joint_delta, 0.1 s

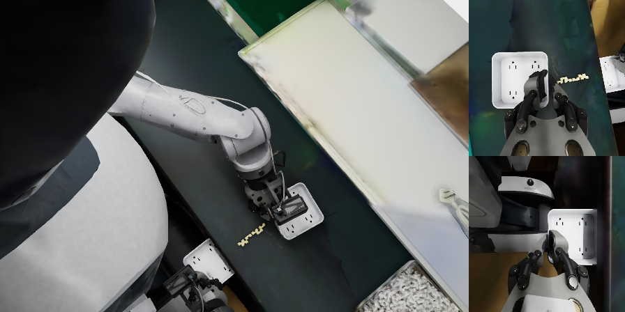R joints -122 -29 61 -111 -101 -28 -4, 53 -154 -28, -1 69 -72, 100 1 0, 2. L joints 56 -86 -31 -75 73 -46 -37, 283 -162 41, -12 -69 -71, -99 16 1, 2. Camera 140 -195 970, 17 22 -96, 79 -61 0

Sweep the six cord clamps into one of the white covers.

R500500500500500500500498 L480480503542509493517498
